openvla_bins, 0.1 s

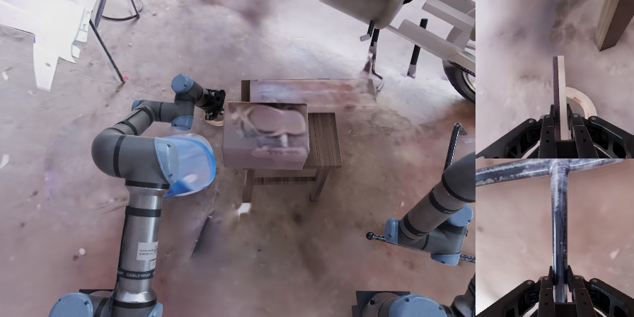R 747 189 1334, 33 10 94, -92 -21 34, 23. L -77 -206 1553, 41 20 89, -22 97 -12, 20. Camera 1381, -1 -41 -91

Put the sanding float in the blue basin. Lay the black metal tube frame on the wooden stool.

128 126 123 128 128 128 0 128 126 123 128 128 128 0
